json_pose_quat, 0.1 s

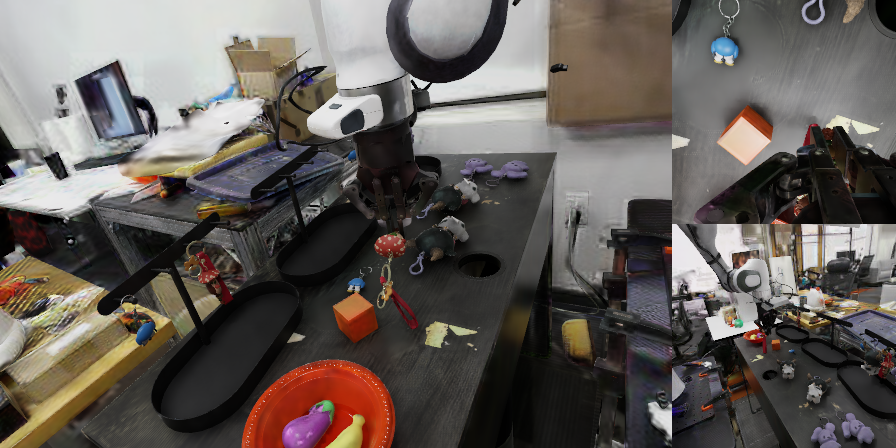R 482 90 149, 2 0 -100, -96 -28 -2, 12. Camera 243 539 449, 54 -70 -46, -84 -50 -22
{"arm": {"position": [0.482, 0.090, 0.149], "rotation": [0.004, -0.799, 0.601, -0.009], "gripper": 0.012}}

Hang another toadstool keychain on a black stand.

{"arm": {"position": [0.500, 0.062, 0.189], "rotation": [0.001, -0.744, 0.669, 0.000], "gripper": 0.000}}
